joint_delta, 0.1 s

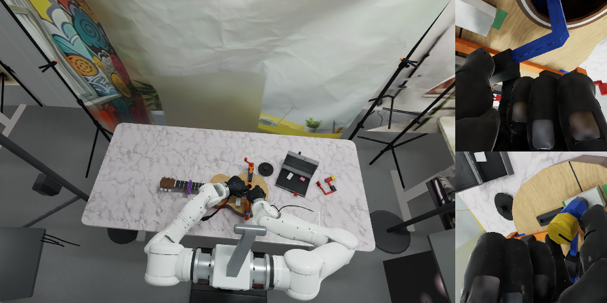R joints -53 -41 16 -128 -80 21 63, 368 -113 149, -1 0 -100, -97 -24 1, 38, tips 12 -129 211, 27 -164 199, 12 -122 113, 25 -126 115, 25 -115 98. L joints 77 -69 -53 -99 67 -19 -30, 410 -39 119, -27 -41 -87, 87 -50 -4, 24, tips -13 150 189, -2 172 193, -9 130 109, -4 126 98, 9 126 85. Camera -80 13 1416, 50 3 -87, 7 -100 0

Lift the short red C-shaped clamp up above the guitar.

R502501501498503496497503t500500500i500500500 L498500501498497497499503t501500500i500499500r500500500
